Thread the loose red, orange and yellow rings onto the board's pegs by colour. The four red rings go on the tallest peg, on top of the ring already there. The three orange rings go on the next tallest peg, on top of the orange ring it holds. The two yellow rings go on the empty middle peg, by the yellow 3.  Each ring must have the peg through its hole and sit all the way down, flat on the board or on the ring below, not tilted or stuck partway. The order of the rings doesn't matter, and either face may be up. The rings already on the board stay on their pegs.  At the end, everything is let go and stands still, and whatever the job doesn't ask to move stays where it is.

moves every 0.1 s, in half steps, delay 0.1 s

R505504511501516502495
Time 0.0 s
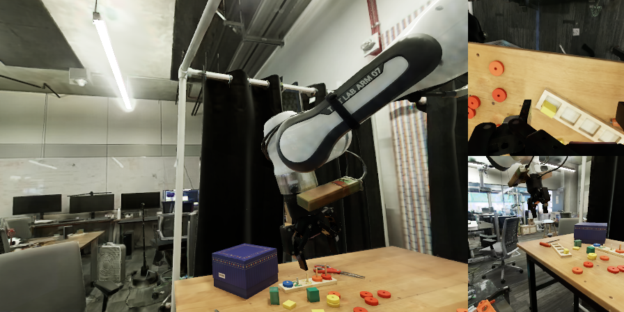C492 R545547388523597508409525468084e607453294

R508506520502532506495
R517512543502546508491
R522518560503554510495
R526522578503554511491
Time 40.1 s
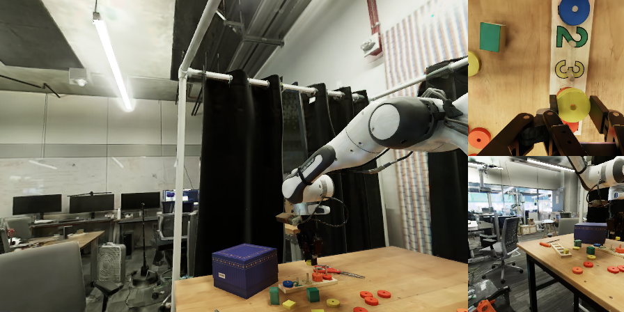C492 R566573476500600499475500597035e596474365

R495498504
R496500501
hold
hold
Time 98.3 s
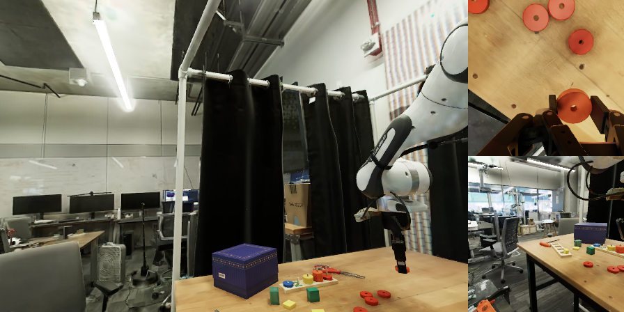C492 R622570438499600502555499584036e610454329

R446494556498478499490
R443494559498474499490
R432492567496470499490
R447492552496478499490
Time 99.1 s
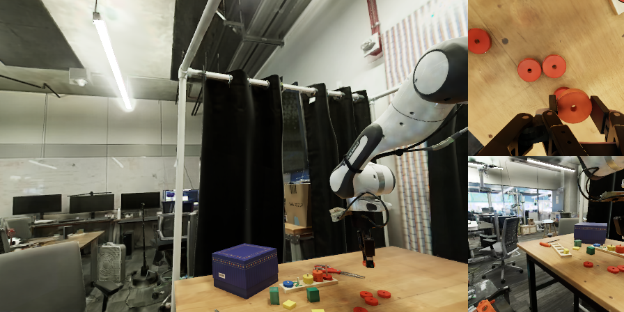C492 R603569454499600502530499595036e606458342

R444494557498478499490
R441494560498476499490
R432494567498472499490
R447494554498478499490
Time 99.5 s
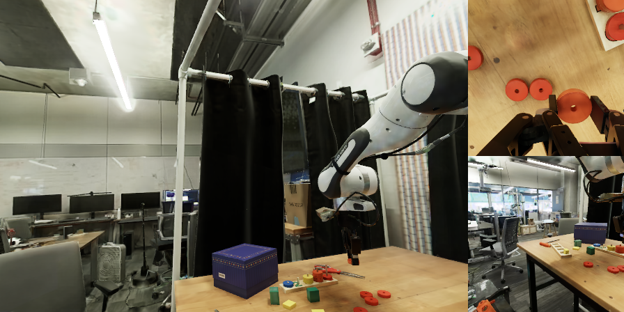C492 R595569461499600502518499598036e604461348

R444496557496478499490
R443496559498476499490
R440494562497474497490
R445494554497478497490
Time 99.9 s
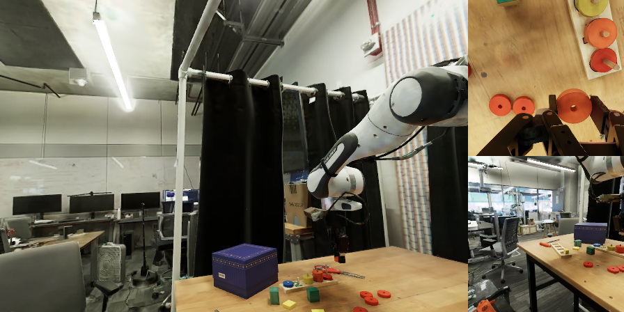C492 R586569468498600501505499600036e602465354

R452496548497478497490
R463496543497478497490
R470496538499480496490
R475494535499482496490
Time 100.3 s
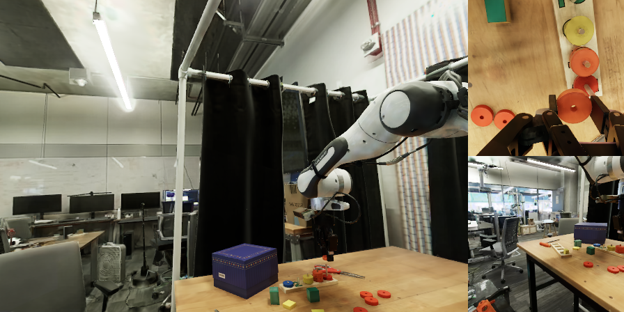C492 R580570473497600501495499600036e600468359

R479494527498484494490
R484494522498488494490
R487496519498484494490
R491500517498480494490
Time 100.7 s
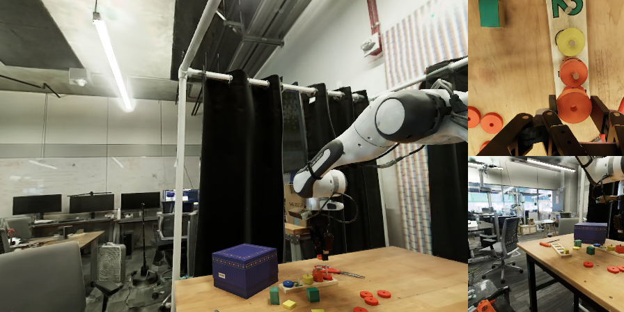C492 R576570476497600500488499599036e599471362

R491502517500476494490
R493504517500476494490
R496502514500484492490
R501498510500490492490
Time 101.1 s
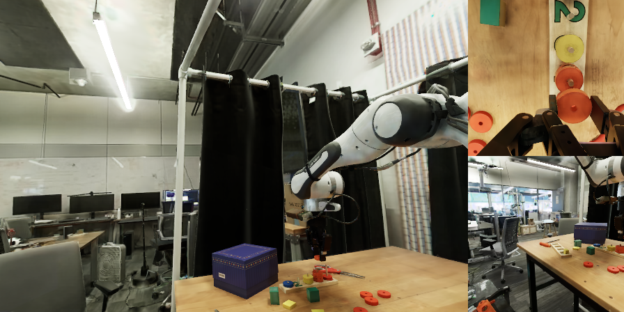C492 R574571478496600500476499597036e599472364

R503494510500496492490
R504492507500498492490
R506492505500498494490
R506494505500498492490
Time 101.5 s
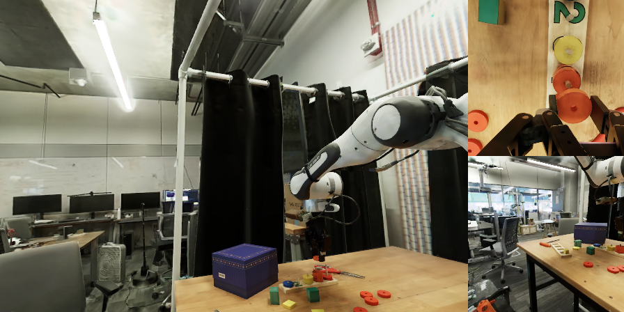C492 R574571479496600500475499597036e598473365

R506494505500498492490
R506494505500498492490
R506494505500500494490
R506494505500500494490
R506494505500500494490
R506494505500500494490
R506494505500500494490
R505494503498500494490
R502496501
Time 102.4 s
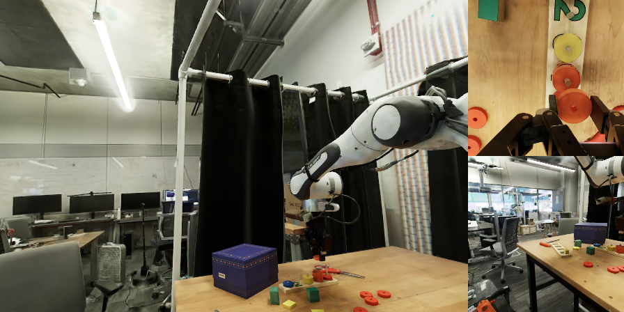C492 R574571479498600500474499596036e598473365

hold
hold
hold
hold
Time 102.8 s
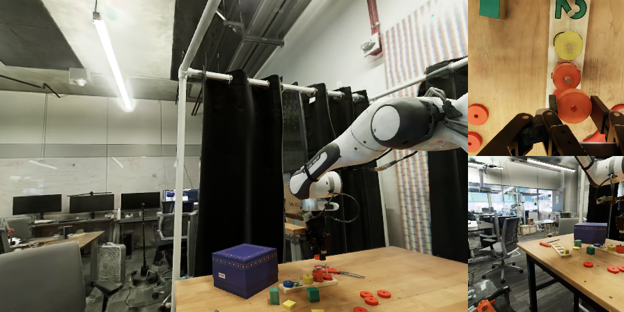C492 R575571479499600500473500596036e598473365

hold
hold
hold
hold
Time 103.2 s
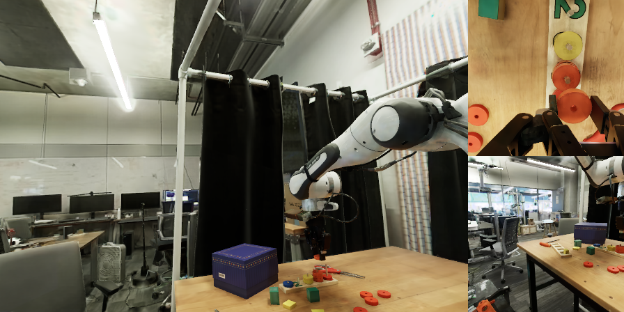C492 R575571479499600500474500597036e598473365

hold
R491504497
R484508495
R481518493
R483524493
R488526493
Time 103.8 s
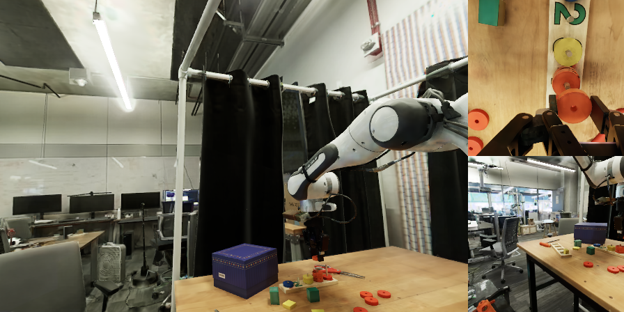C492 R572572478499600499474501597036e597474366

R493526496
R498526499
R499524502
R501522502
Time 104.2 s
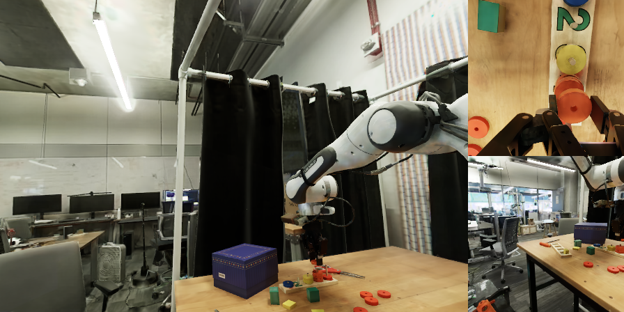C492 R571575478500600498474502597036e597475367

R501520502
R500518500
R500514500
R500510500
